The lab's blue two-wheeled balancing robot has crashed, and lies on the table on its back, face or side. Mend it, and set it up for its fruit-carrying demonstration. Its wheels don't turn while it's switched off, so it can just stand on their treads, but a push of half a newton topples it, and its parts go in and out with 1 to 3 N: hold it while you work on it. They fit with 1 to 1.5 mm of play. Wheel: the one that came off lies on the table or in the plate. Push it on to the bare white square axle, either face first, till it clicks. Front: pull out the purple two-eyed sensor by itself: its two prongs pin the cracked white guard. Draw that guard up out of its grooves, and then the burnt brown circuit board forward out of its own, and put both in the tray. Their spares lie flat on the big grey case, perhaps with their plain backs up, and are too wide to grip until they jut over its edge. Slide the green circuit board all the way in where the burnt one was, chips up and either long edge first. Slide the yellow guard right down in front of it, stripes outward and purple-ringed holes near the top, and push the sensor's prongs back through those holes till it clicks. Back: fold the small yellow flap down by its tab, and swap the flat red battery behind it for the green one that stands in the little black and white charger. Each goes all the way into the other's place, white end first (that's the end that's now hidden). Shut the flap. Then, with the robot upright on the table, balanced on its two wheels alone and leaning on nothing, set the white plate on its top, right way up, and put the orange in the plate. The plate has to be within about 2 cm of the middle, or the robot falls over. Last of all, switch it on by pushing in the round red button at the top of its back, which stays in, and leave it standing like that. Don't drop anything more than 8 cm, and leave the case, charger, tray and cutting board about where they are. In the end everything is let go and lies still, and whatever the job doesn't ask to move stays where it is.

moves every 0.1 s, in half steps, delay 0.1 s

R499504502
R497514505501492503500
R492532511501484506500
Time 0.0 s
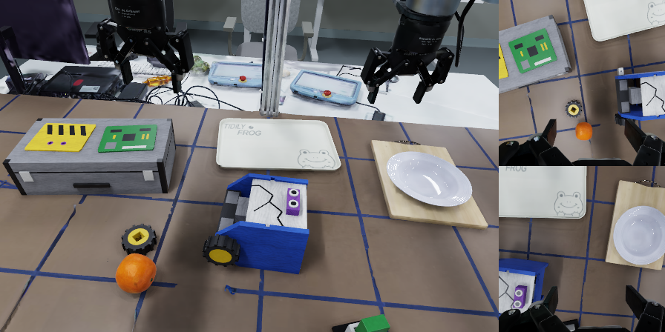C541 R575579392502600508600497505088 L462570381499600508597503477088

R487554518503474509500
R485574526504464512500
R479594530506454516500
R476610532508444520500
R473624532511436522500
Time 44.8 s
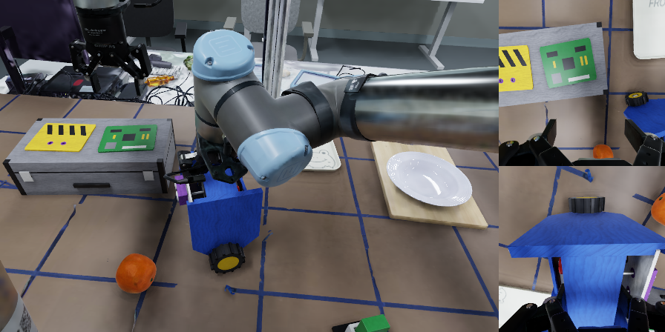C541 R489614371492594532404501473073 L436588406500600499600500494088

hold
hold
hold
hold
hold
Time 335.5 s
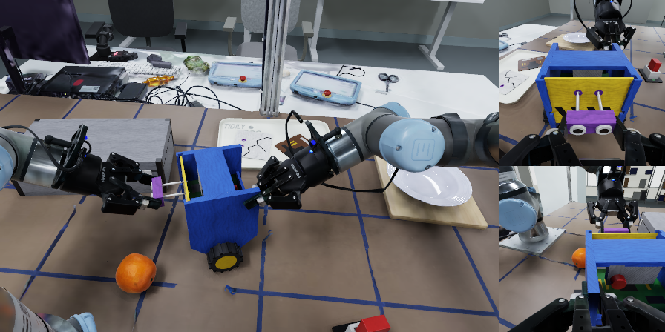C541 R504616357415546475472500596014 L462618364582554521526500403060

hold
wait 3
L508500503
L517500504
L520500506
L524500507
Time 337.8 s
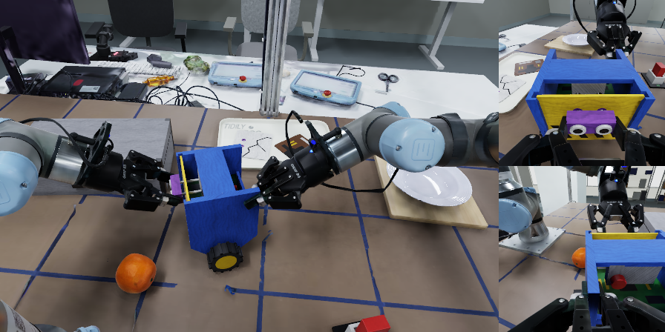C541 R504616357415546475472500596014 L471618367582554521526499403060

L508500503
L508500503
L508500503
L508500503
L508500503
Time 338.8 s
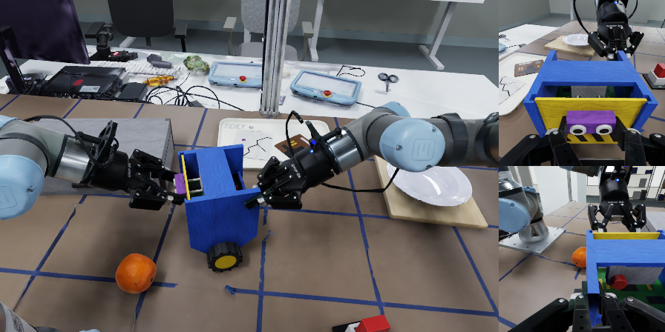C541 R504616357415546475472501596014 L473618367581554522526500403060

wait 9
L506500499
L506500499
L507500500
L506500499
L506500499
L506500499
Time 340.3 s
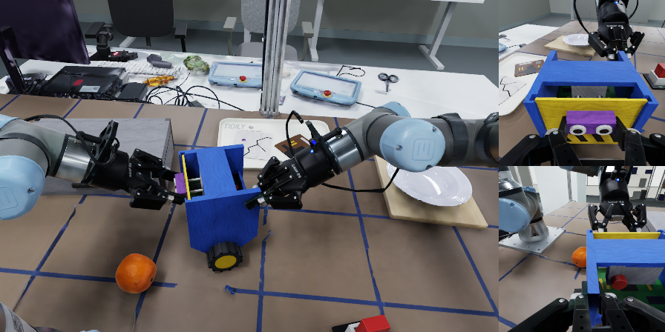C541 R505616357415546475472501596014 L473618368581554522526500403060

L504500498
L504500498
L504500498
L504500498
L504500498
L504500498
L504500498
L504500498
L504500498
L504500498
R497500498500500500514 L504500498
R497500498500500500511 L504500498
R497500498500500500511 L504500498
R496500499500500500511 L504500498
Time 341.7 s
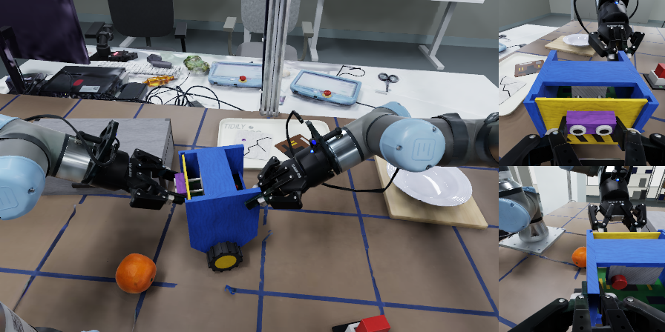C541 R504616357415546475472501596018 L473618368581554522526500403060

hold
hold
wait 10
R515492506
R547476516
R579458526
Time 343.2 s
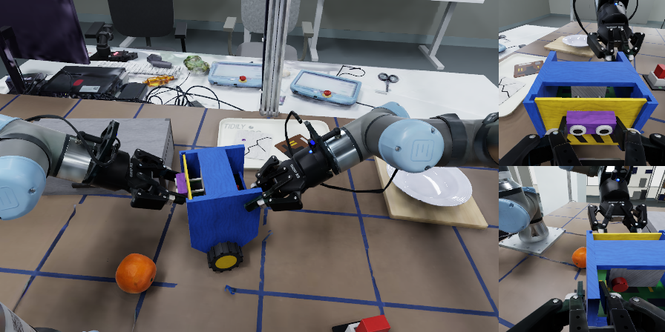C541 R504616357415546474472501596024 L473618368582554522526500403060

R588450527
R571458520
R548470511
R527482507
R514490505
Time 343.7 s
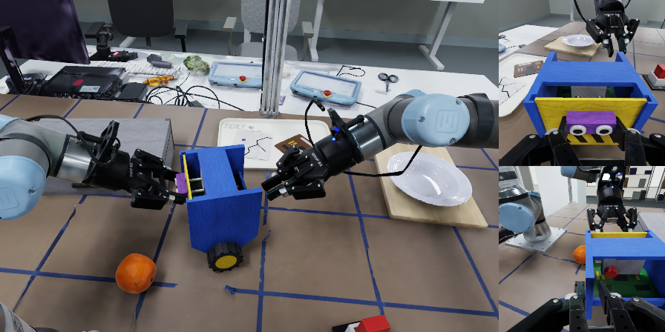C541 R514611360415546474472501596024 L473618368582554522526500403060

R508494503
R503496502
hold
hold
hold
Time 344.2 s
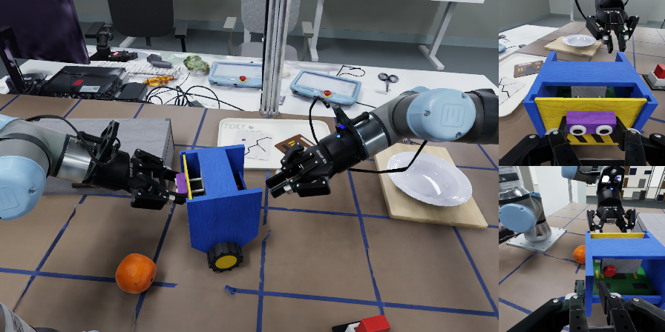C541 R516609361415546475472501596024 L474618368582554522526500403060

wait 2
R498500499497502501500
R502494504490508508500
R508486510480520515500
R518476520466534525500
R533466537452550535500
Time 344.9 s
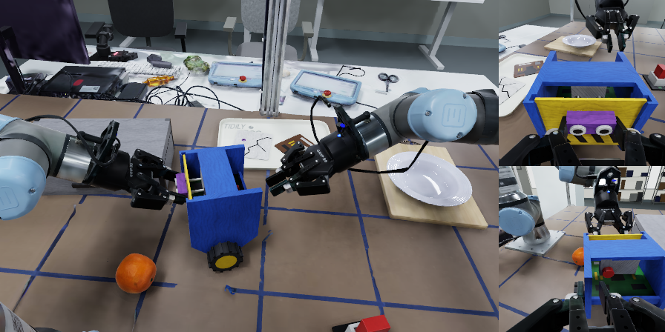C541 R516608362413543476475503597024 L474618368582554522526500403060

R552458558440564544500
R574454583429580553500
R604456609422594560500
R639466633414606564500
R680484652409618568500
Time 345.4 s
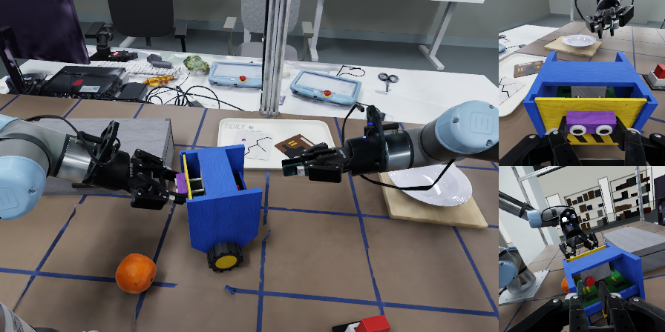C541 R524602371401517499505531595024 L474618368582554522526500403060

R723508660407628571500
R687516623428600555500
R717544615426604554500
R747572596425610555500
R701566569440588544500
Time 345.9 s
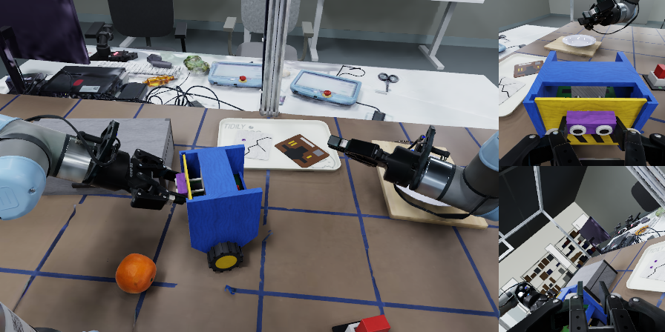C541 R552601392415497553534573559024 L474618368582554522526500403060

R734592553434596546500
R753616525431602547500
R703600512445582537500
R722620486439588538500
R721636459438590537500
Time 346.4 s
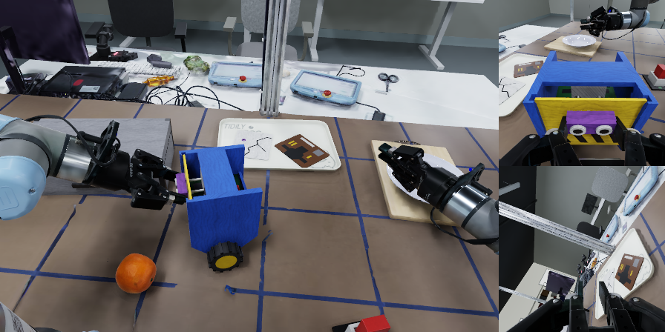C541 R586614400452504587532594513024 L474618368582554522526500403060

R675610458451570529500
R675620437448572530500
R662620420451570529500
R650620410452568527500
R629608409457560524500
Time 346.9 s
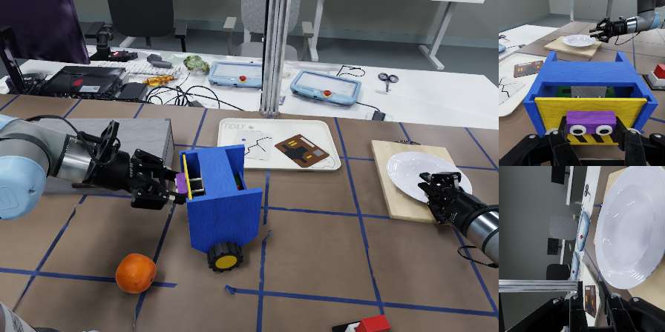C541 R614631393486525596514596477024 L474618368582554522526500403060

R595584423466546518500
R560556445476530513500
R534534465485518507500
R518520481492510504500
R507510490496504502500
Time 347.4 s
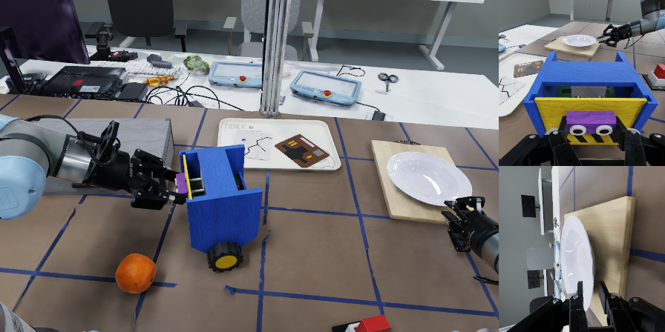C541 R628643383505540591498592460024 L474618368582554522526500403060

R503506495
R501504496
R499504497
hold
hold
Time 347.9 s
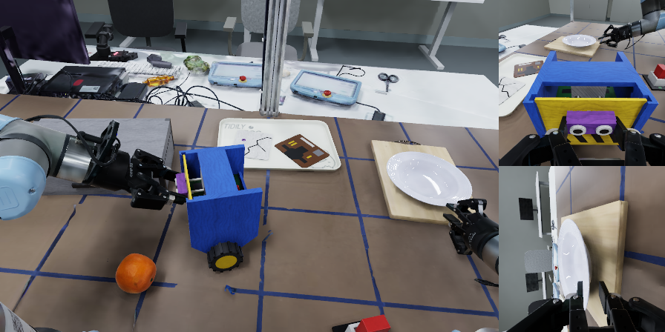C541 R628644382506541591497591459024 L474618368582554522526500403060

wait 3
R503506524
R506524568
R507532592
R506528582
R502520560
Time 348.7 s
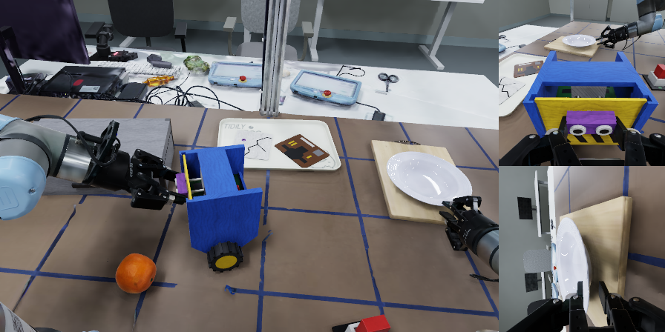C541 R629646388506541591497591459024 L474618368582554522526500403060

R502510536
R501504520
R500500510
R501498506
R502498504
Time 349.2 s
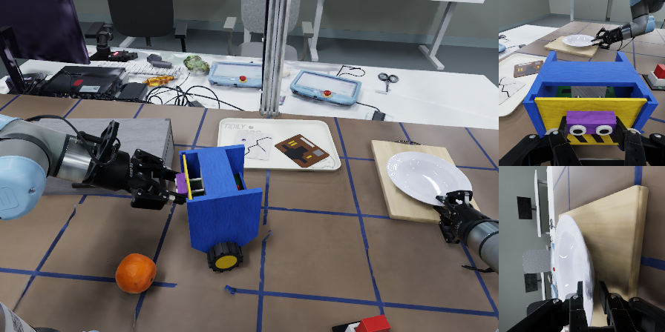C541 R629648393506541591497591459024 L474618368582554522526500403060

hold
hold
hold
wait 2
R498500499499502502475
R498500499499502502475
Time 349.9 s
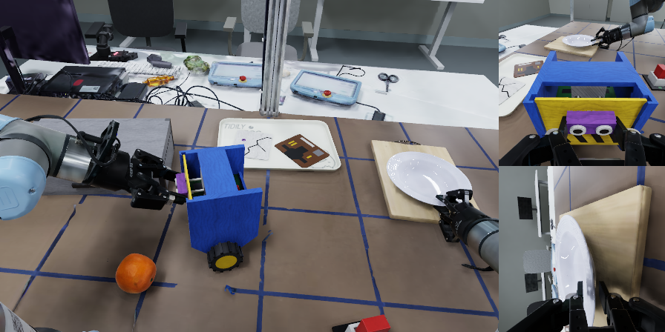C541 R629648394506541591497591459024 L474618368582554522526500403060

R498500499499502502475
hold
R498500499500500500490
R498502499500500500490
R498502499500500500490
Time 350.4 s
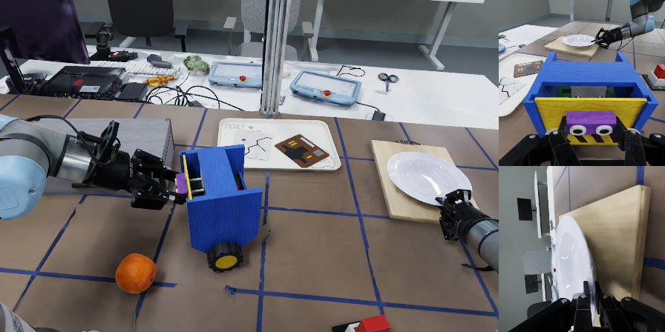C541 R629648394506541591496591459010 L474618368582554522526500403060

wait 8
R502470501
R502412501
R500382500
R502392501
R502422501501500498494
R502452501503500499495
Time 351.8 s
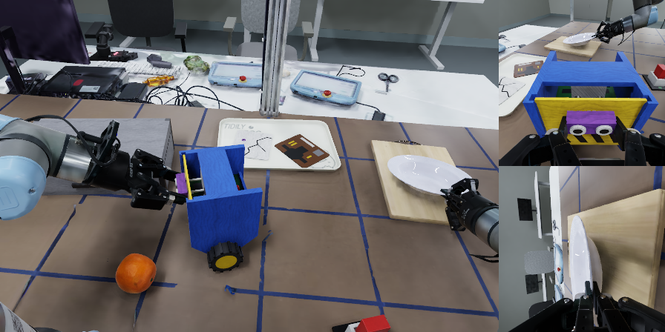C541 R628638394506542591496591458005 L474618368582554522526500403060

R503474502503500499495
R503486502503500499495
R503490502
R503494502
R503496502
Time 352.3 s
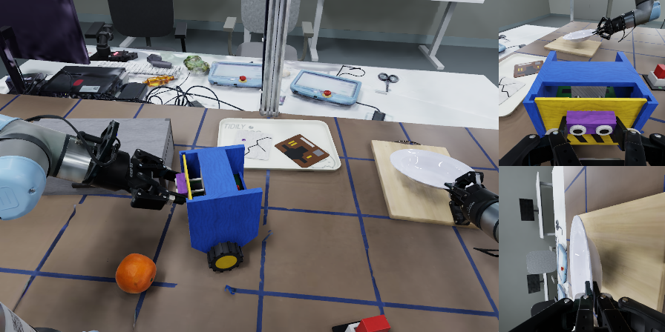C541 R628633393506541591496591459005 L474618368582554522526500403060

hold
hold
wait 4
R491496506502496501495
R470480525509490504495
R433452551520478509495
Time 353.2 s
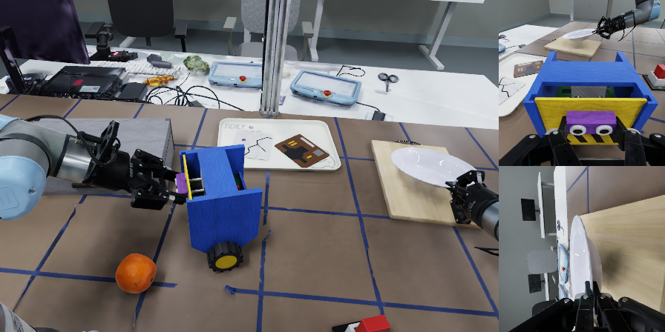C541 R629633394506540591496592460005 L474618368582554522526500403060

R386418577535464517495
R335386594544446524495
R280356596553428529495
R316382572543440522495
R277370555543426525495
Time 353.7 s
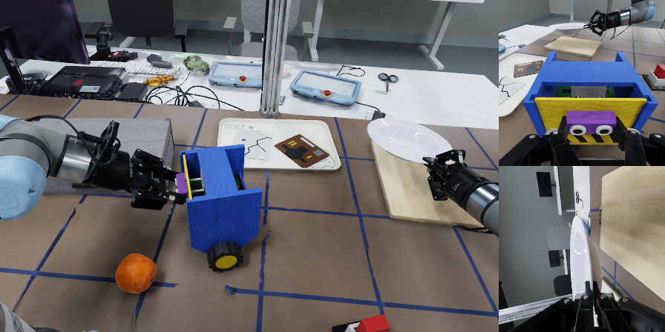C541 R611620405484522596494597476005 L474618368582554522526500403060

R242364528542412524495
R287392513532426520495
R250388485532410517495
R228396450526396511495
R278422451520414506495
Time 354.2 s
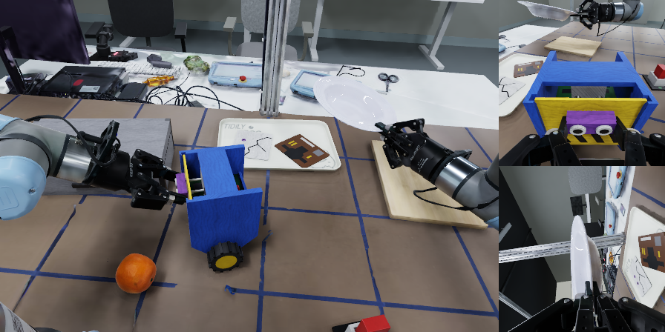C541 R577601410445499584489599494005 L474618368582554522526500403060

R260432418517402500495
R259450391513396492495
R309466406508416491495
R309482386507412483495
R321502378505412472495
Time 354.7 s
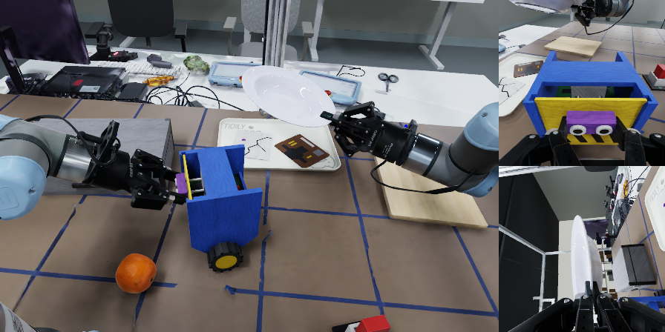C541 R541591399411493546490600497005 L474618368582554522526500403060

R328518369505410465495
R345532373505416457495
R373540388504428456495
R405540409504442459495
R434534437503460468495
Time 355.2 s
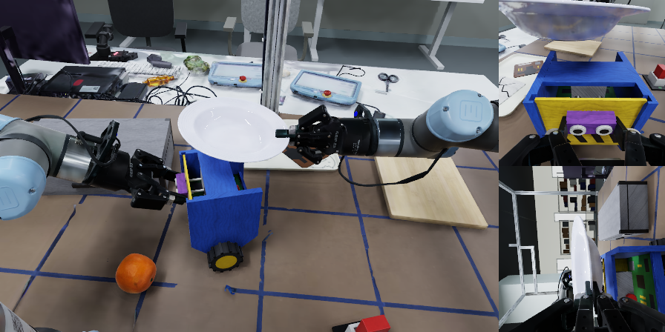C541 R517593381400509504509600500005 L474618368582554522526500403060

R460522460503474478495
R479514478502486487495
R488506489502492494495
R493504495
R497502498
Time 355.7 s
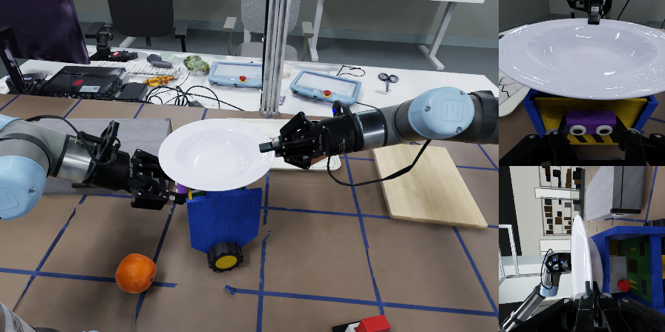C541 R511596375403520490520598503005 L474618368582554522526500403060

hold
hold
hold
hold
hold
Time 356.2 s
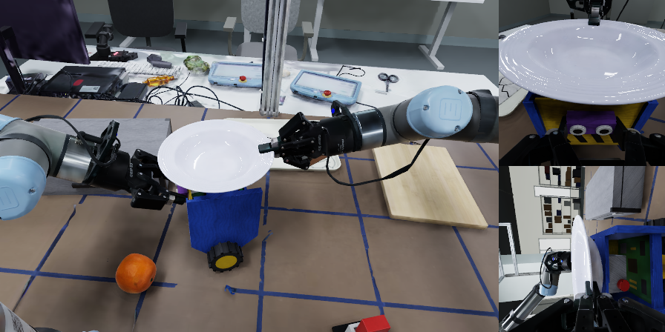C541 R510596374403520489520598504005 L474618368582554522526500403060

hold
R500502500
R499504502
R501508503
R501510503499502502495
R501510503
R499510502
R501510503
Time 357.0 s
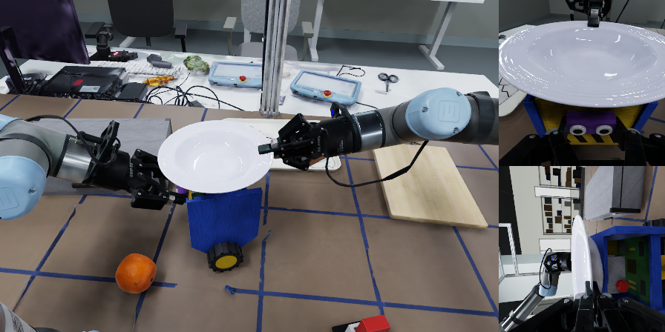C541 R510597375403520489520598503005 L474618368582554522526500403060

R501510503499500502495
R502508501
R500508500
R502508501
R501506503
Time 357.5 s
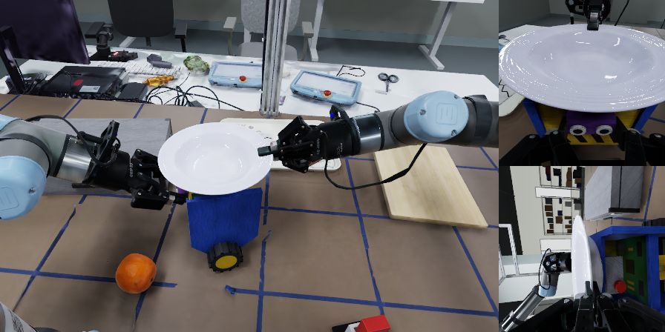C541 R510599375402519489519598503005 L474618368582554522526500403060

R501506503
R502506501
R502506501
R502506501
R500506500502500501517
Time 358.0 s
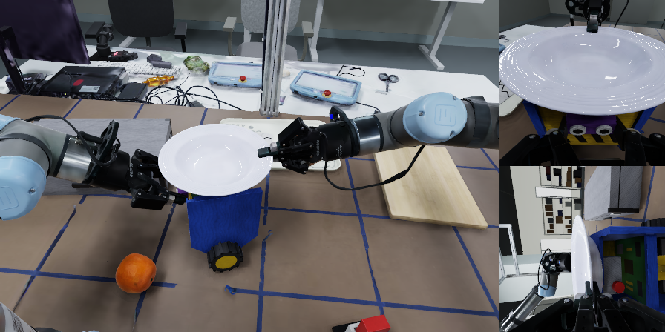C541 R510600375402519489519598503005 L474618368582554522526500403060

R500504500500500500517
R500504500499500502517
R500502500499500502517
R500502500500500500505
hold
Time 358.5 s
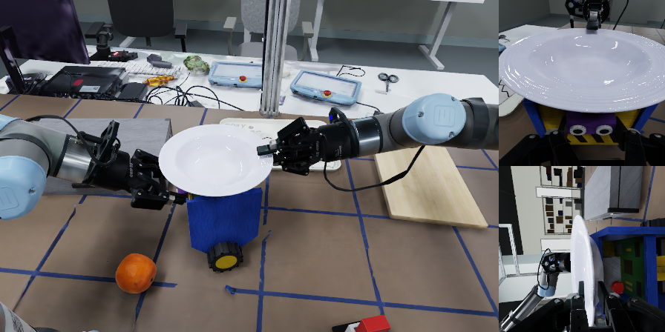C541 R510600375402519489518598503022 L474618368582554522526500403060

hold
hold
hold
hold
hold
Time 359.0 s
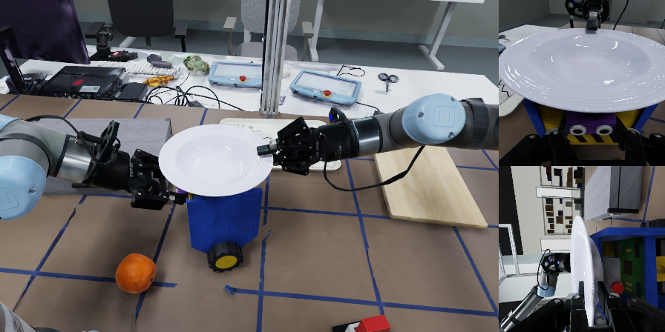C541 R510600375402519489519598503022 L474618368582554522526500403060

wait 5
R509500501
R531498504
R560492508
R589484513
R605474510501500503500
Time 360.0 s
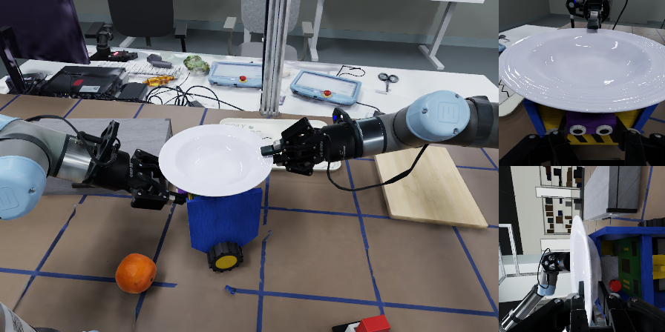C541 R513600375402519489519598503022 L474618368582554522526499403060

R608468507
R589468501
R563476500
R539484500
R520490502
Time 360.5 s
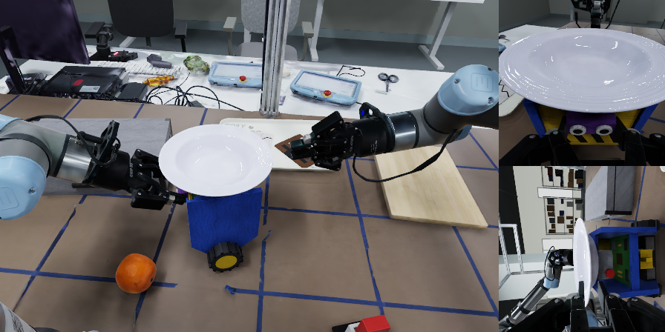C541 R527596376402518489518598503022 L474618368582554522526499403060

R510494502
R506496502
R502498501
hold
hold
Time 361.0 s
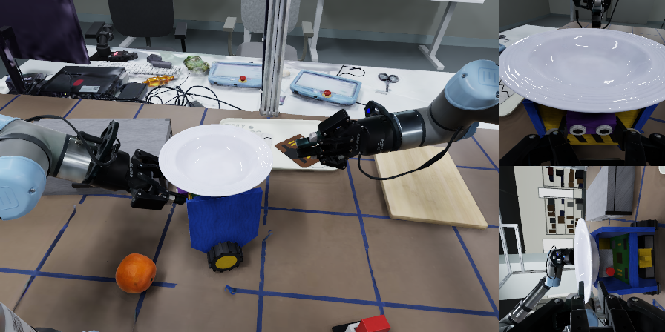C541 R529595376402518489517598503022 L474618368582554522526499403060

hold
R497504498506498502500
R495508497515496503500
R493512493525494503500
R491518489535490505500
R489524485544488506500
R486530481554484506500
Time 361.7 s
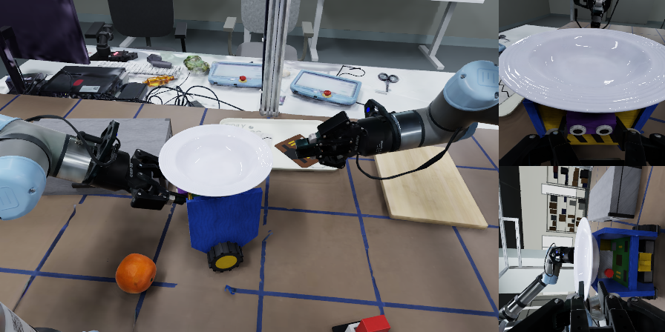C541 R528596375402518489516598513022 L474618368582554522526499403060

R484534477563482507500
R484538474569480509500
R482540470575478511500
R482542470580476512500
R481542467584476512500
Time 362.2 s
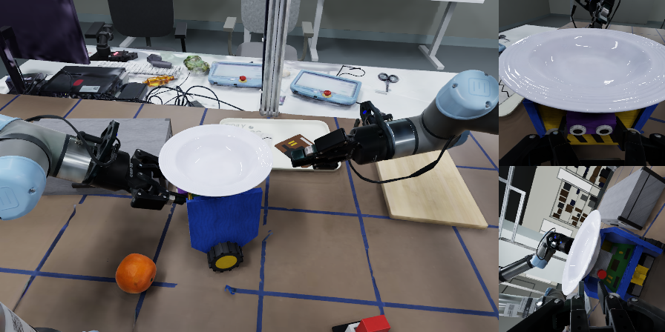C541 R526601372403518486510588546022 L474618368582554522526499403060

R481544467586476513500
R480544466587476514500
R480544466587474514500
R481542467585474515500
R482540466582476515500
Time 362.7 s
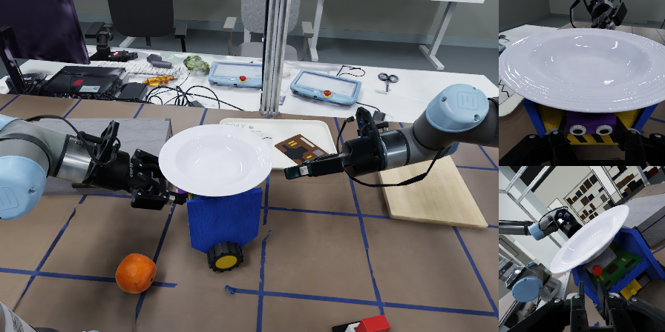C541 R524607368403519482496559580022 L474618368582554522526499403060

R483538469577476515500
R484536470572478516500
R486534471566480514500
R487530474559482514500
R489526478550484513500
